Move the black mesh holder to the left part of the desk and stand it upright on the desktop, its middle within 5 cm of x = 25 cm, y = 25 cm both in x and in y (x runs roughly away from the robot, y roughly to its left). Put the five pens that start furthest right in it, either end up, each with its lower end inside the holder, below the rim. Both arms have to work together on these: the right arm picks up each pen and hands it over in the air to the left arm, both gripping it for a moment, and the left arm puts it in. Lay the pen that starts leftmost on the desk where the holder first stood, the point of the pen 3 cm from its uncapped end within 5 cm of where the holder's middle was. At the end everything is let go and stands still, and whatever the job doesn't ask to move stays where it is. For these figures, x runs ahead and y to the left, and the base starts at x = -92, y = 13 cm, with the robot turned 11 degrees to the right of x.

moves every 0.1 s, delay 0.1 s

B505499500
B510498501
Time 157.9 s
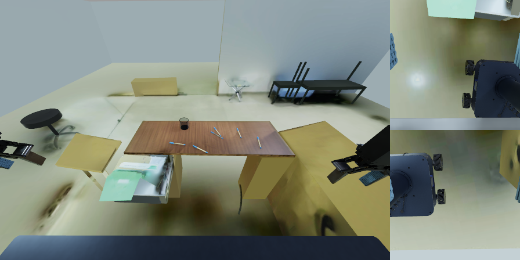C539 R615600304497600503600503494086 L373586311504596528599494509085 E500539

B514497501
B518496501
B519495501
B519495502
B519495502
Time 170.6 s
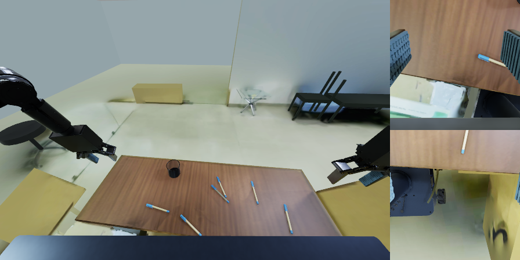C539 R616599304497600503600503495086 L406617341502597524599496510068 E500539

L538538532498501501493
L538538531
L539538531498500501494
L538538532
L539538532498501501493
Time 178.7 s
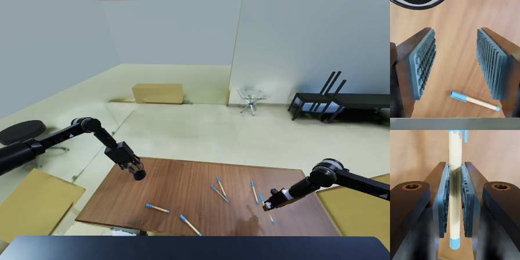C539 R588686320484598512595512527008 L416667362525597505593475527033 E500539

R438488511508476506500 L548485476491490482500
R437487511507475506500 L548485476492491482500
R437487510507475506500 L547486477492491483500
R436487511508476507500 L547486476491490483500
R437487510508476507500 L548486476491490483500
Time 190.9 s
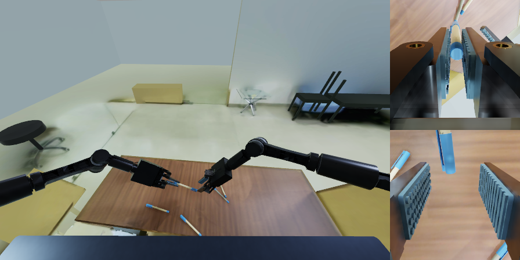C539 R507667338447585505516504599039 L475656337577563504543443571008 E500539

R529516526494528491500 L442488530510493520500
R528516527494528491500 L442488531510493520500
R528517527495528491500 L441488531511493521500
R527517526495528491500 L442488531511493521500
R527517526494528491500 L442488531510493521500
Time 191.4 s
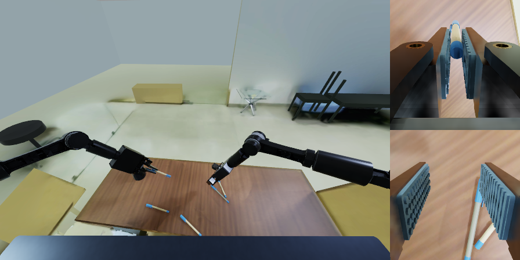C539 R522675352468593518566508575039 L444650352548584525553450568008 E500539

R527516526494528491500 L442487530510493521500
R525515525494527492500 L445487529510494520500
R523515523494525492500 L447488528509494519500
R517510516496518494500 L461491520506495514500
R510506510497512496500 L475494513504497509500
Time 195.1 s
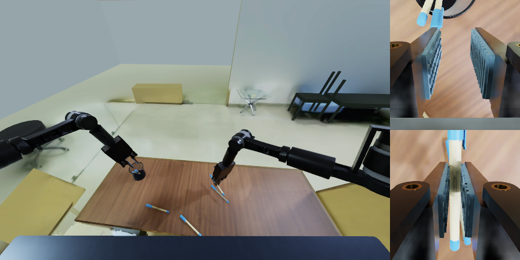C539 R529687352486599507582508557008 L414659365518597518562475575024 E500539

R470480481509473512500 L553494471497504480506
R469480481509473512500 L553493471496503480505
R469481482508473512500 L553493471496504480506
R469481481508473512500 L553493472497504480505
R469481481508473512500 L554494471497503480506
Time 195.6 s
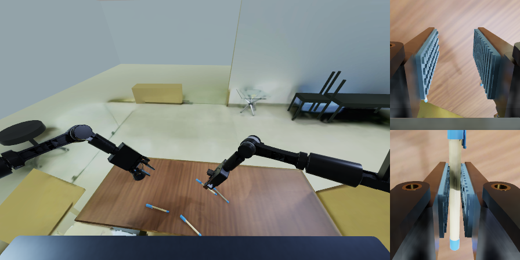C539 R512677342459591508538508592008 L443655350553584510555457571028 E500539

R469481481508473512500 L554494471496503480505
R477485486506480509500 L552495472496503481506
R484490490504487506500 L551496474497503482500
R492495495502494503500 L545502480497503487500
R497499498 L539508487497502492500
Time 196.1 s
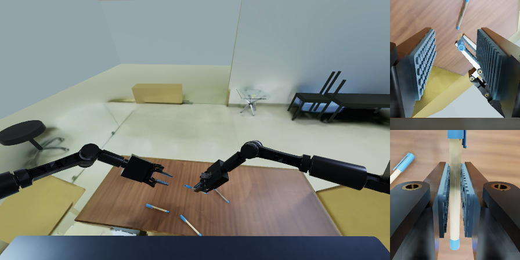C539 R500669335444583500500500600008 L470652337578562502543444571033 E500539

R500500500 L527509494499501496500
L516508497
L507504500
L502501499
hold
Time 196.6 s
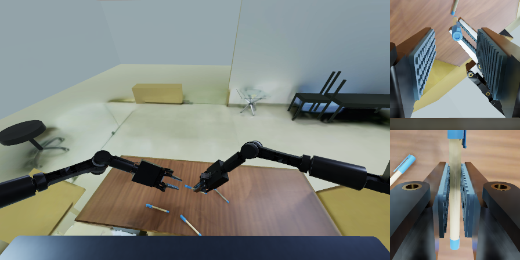C539 R500669335443582500500500600008 L480655334582557500540442571033 E500539

hold
L507504501
L514509501
L520513499500500500496
L524515499
L520512499500500500492
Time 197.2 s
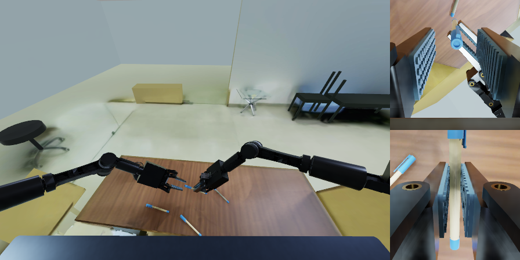C539 R500669335443582500500500600008 L486660335582557500540442571031 E500539

L514509499500500500494
L507505499500500500482
L502501499500500500485
L500500500500500500491
hold
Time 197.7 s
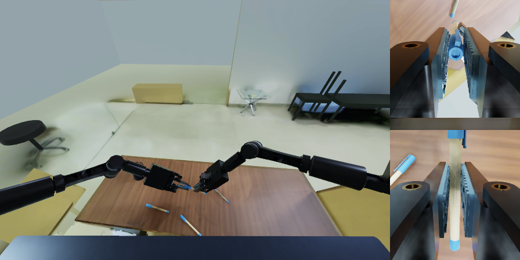C539 R500669334443582500499500600008 L491663335582558500540442571011 E500539

hold
hold
R500499500500500500520
R500499500500500500520
R502497500500500500520 L491494500
R505493500500500500509 L482488500
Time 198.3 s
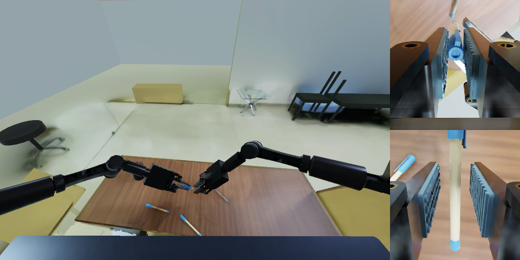C539 R500669334443582500500500600026 L491663334582557500541442571011 E500539

R511492503499503499511 L466482507502498504500
R515494505498506497509 L452479513504497507500
R519500510498511494510 L445482521507495513500
R522506513497515492506 L442487528508493518500
R524513516497518491505 L442488531510493520500
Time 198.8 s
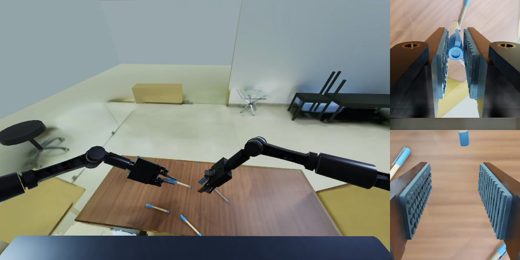C539 R507667337448585504513504599038 L470654340573568508544444570011 E500539

R524517518496520490500 L442488531510493520500
R524519518496520489500 L442488531511493520500
R523519517496520489500 L442488531510493521500
R522519517496521489500 L442487531510493521500
R523519517496521489500 L443487531510493520500
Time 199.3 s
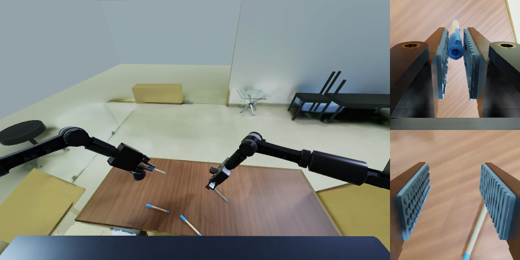C539 R520677346469594512552506585039 L439649355540587529555452568011 E500539

R520516515496518490500 L444488530510493519500
R517514513496515491500 L445488529509494519500
R511510509498510494500 L459490521507495515500
R507506505499507496500 L474493514505497510500
R503503502499503498500 L488497506502499505500
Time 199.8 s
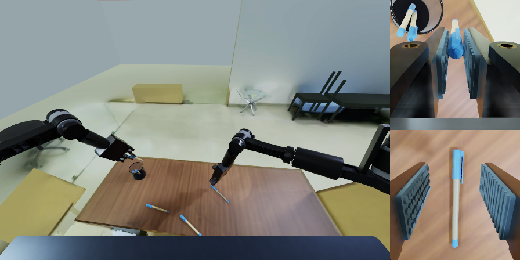C539 R529684353488598513574500567039 L412644369508589546561460568011 E500539

L497499502
hold
hold
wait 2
R505508494497500498500 L496506502494500501500
R510516488495500496500 L493513505488499502500
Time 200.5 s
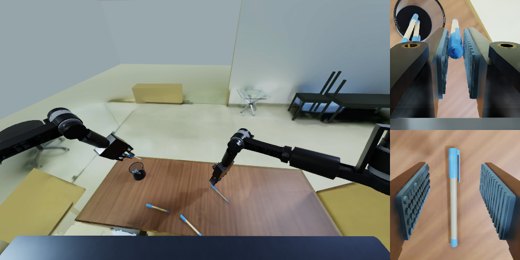C539 R530685353490599512575500566039 L410644370505589545561462569011 E500539

R514528482492500493496 L492522508483499503500
R517536478490500491500 L491529509480500503500
R509533484494500495488 L496533509487500502500
R503526493498500498491 L502535508495499501500
R501517498499500499489 L502536506
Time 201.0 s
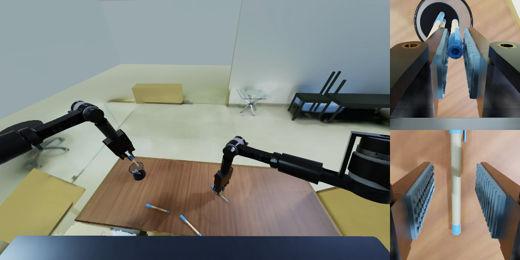C539 R537699345500600500576500565029 L406656374500598522562483577011 E500539

R499510499499500500495 L501534506
R499504499500500500483 L500529506
R500501499500500500487 L501525505
R500500500500499500493 L501518503
L501512502
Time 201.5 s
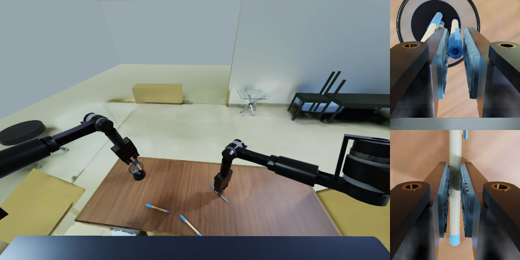C539 R537703345501600500575500566009 L406671377500598521561484578011 E500539

L500506501500501500513
L500501500500501500513
L500500500500500499511
L500500500500500499505
hold
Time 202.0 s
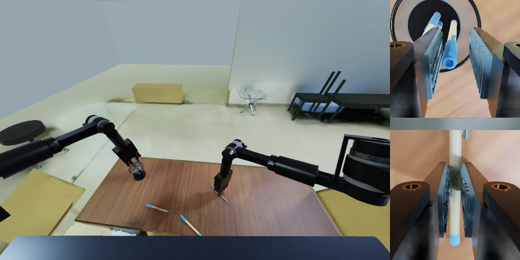C539 R537703345501600500575500566009 L406673378500598521562483577021 E500539

hold
R500493500 L500490498
R500486500 L500481496
R495476499501497503500 L508470490499500497500
R490469498502494505500 L516463483499501494500
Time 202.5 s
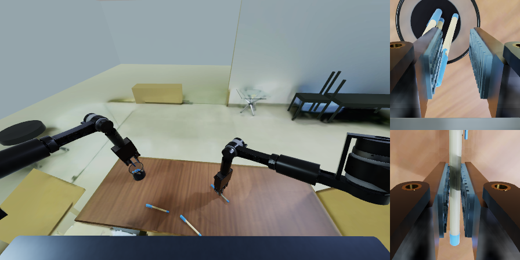C539 R536699345500600500574500567009 L408669376501598520562483576021 E500539

R480468496505487510500 L531471476498503487505
R470470493507480514500 L543483470497504481505
R466473491507478516500 L550488467497504478507
R463474490507477517500 L552491466497504478506
R463474489508477517500 L553491466497504478507
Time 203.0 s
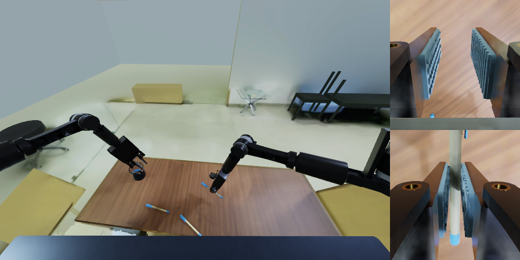C539 R521684341476597506547507588009 L429657362531594515560468573025 E500539

R463474489508477517500 L553491465496504477505
R464475490507478516500 L553492465496504477506
R466477490506479516500 L553492466496503477505
R475483493504485512500 L553492467496503478506
R485489495502492507500 L552493468496504479505
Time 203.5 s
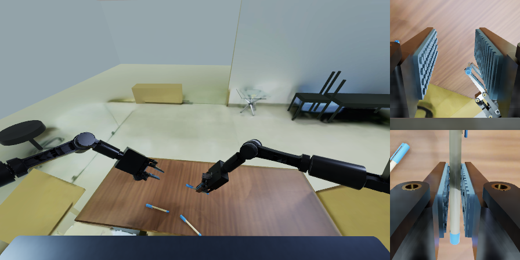C539 R502671335447585501505502600009 L458652344568573506549449571030 E500539

R493495498501496503500 L547500475497503484505
R498499499 L540507483497501489500
L529509491499501494500
L517509498
L508505500
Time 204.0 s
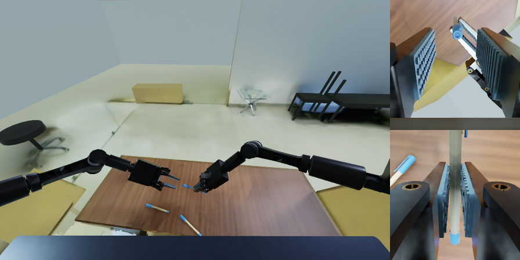C539 R500669335443582499500500600009 L477654335582557501540442571033 E500539

L502501500
hold
hold
L505504501
L510508502
L517512501500500500495
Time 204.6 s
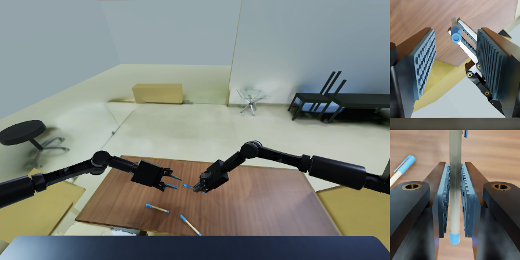C539 R500669335443582499500500600009 L480656335582557501540442571033 E500539

L521514500500500500495
L517511500500500500492
L512508500500500500495
L506504500500500500483
L502501499499500500485
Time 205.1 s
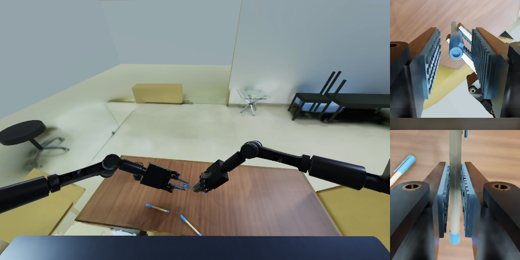C539 R500669335443582499500500600009 L488661335582557501540442571021 E500539

L500500500500500500491
hold
hold
hold
R500499501500500500520
R500499500500500500520 L500499500
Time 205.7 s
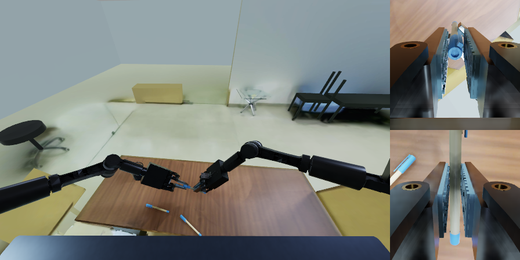C539 R500669335443582499499500600009 L488661335582557501540442571012 E500539

R502497500500500500520 L492494500
R504494500500500500508 L484489500
R504493498500502499510 L468484506501499504500
R504494496499504498508 L456479511503497507500
R500499491499507495511 L448482520507495513500
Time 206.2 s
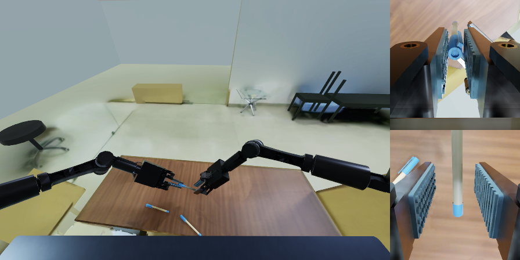C539 R501667333443582500502501600033 L479656335580560501541443571012 E500539

R495503487498511493507 L444487527509493518500
R487510481498513491506 L443488530510493520500
R483517479497515489500 L442489531510493520500
R481519476497515488500 L442489532510493521500
R480520476497516488500 L443489531510493521500
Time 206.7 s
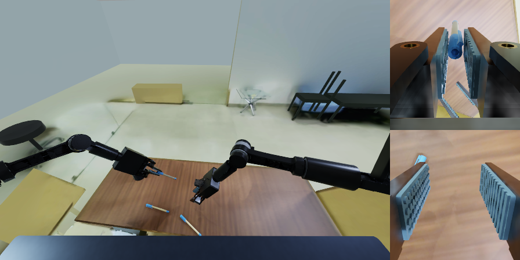C539 R496672325459591508529505596040 L450650349555581521551448569012 E500539

R479520476497516488500 L443488531511493521500
R479519475497516488500 L443488531510493521500
R482516477497513490500 L446488530510493520500
R484513480497511492500 L449489528509494519500
R490510487498508495500 L464492520506496514500
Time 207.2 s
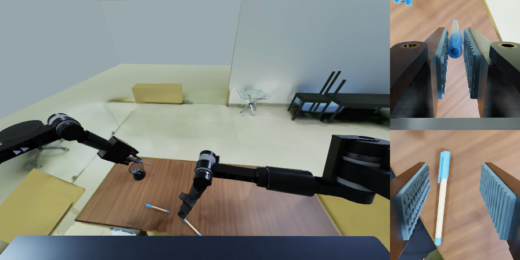C539 R487682314481598511557502582040 L419645365517590541559457569012 E500539

R492506490499504497500 L477494513504497509500
R496503496500502498500 L489497506502499504500
R498500499 L497499502
hold
hold
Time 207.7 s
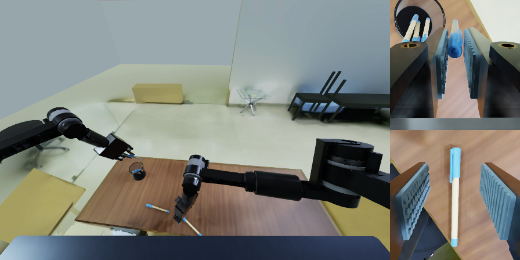C539 R485684311486598511562500579040 L410643370505589546561461569012 E500539

hold
R506508495497500497500 L490506499494499501500
R512516491495500494500 L480513498488499503500
R517528485493501492496 L471522499483499504500
R520536482492501490500 L467529499480499503500
R512533487495500493488 L480532503488499502500
R503526493498500498491 L495535505496500501500
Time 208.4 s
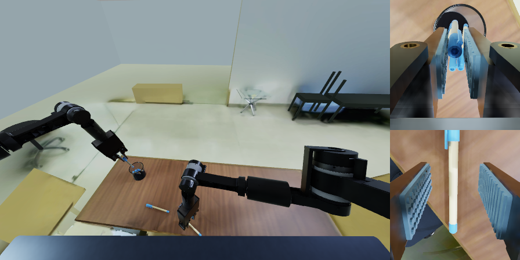C539 R493697306499600501563500578035 L398653370500597523562481577012 E500539

R501516497499500500488 L500535506
R501509499499500500495 L500534507
R500504500500500500483 L501529505
R500501500500500500487 L501525504
R500500500500500500493 L500518504
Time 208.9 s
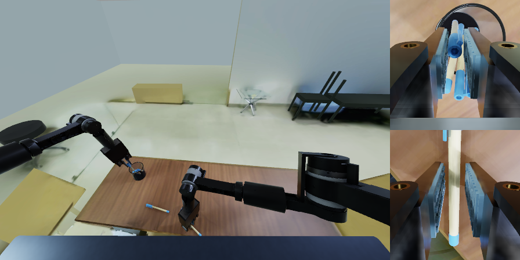C539 R494703305500600500563500578012 L397669373500598521562483577012 E500539

R499500500 L500512502
L500506501500500500513
L500502500500500500513
L500500500499500500510
hold
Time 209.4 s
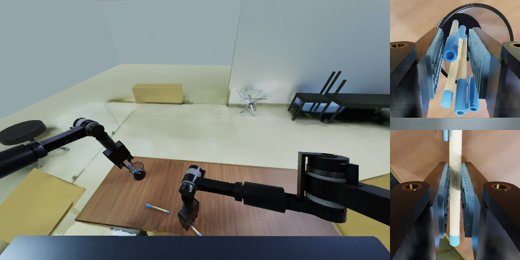C539 R493703304500600500563500578008 L397674374500598521562484577021 E500539

hold
hold
R500492500 L500492498
R500484500 L500483496
R502472507501496503500 L507472492500500497500
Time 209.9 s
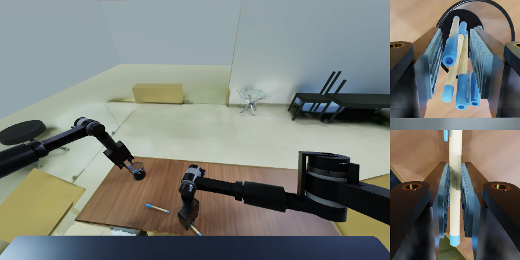C539 R493701304500600500562500578008 L398672373500598520563485576022 E500539

R504464514503492507500 L512465487500500495500
R507465527505485513500 L527472481499502490500
R509468536507480518500 L540481477498503485500
R513470542508479520500 L549488475497504482506
R513470541507479521500 L553491474497504480506
